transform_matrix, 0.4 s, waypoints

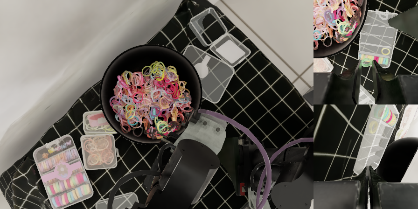R 109 -38 16, 56 59 -58, 38 44 82, 0. L 134 40 73, 27 -48 -83, -93 -36 -9, 18. Camera 138 68 792, 13 -11 -99, -68 -73 -1
right matrix: -0.737 0.378 0.560 0.109 0.676 0.436 0.594 -0.038 -0.020 0.816 -0.577 0.016; gripper: 0.000
left matrix: 0.257 -0.929 0.267 0.134 -0.798 -0.360 -0.484 0.040 0.545 -0.088 -0.833 0.073; gripper: 0.018

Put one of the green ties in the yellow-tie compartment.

right matrix: -0.743 0.377 0.553 0.107 0.668 0.461 0.584 -0.042 -0.035 0.803 -0.594 0.011
left matrix: 0.089 -0.958 0.273 0.138 -0.805 -0.231 -0.546 0.030 0.586 -0.171 -0.792 0.057; gripper: 0.004
